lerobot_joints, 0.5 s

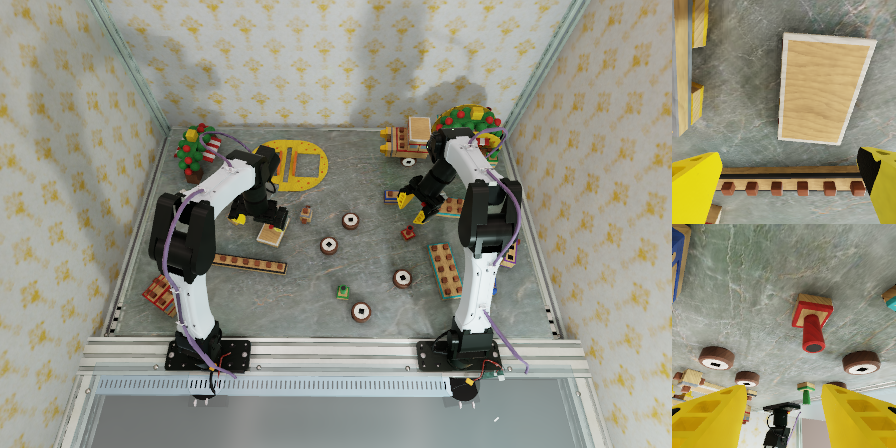R joints 3 125 106 -86 -26 52, 359 -207 93, -27 42 -87, -79 -61 -4, 50. L joints -15 113 86 -67 -3 -7, 336 203 70, -4 7 -100, -20 -98 -6, 92. Camera -165 3 954, 49 -1 -87, 0 -100 1
{"right_j1.pos": 3.3, "right_j2.pos": 125.4, "right_j3.pos": 105.8, "right_j4.pos": -85.9, "right_j5.pos": -25.8, "right_j6.pos": 52.4, "right_grip.pos": 54, "left_j1.pos": -14.7, "left_j2.pos": 112.5, "left_j3.pos": 85.9, "left_j4.pos": -67.0, "left_j5.pos": -2.6, "left_j6.pos": -6.9, "left_grip.pos": 99}

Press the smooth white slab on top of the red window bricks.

{"right_j1.pos": 3.3, "right_j2.pos": 125.4, "right_j3.pos": 105.8, "right_j4.pos": -85.9, "right_j5.pos": -25.8, "right_j6.pos": 52.4, "right_grip.pos": 54, "left_j1.pos": -15.6, "left_j2.pos": 115.0, "left_j3.pos": 87.6, "left_j4.pos": -64.2, "left_j5.pos": -1.3, "left_j6.pos": -2.5, "left_grip.pos": 100}
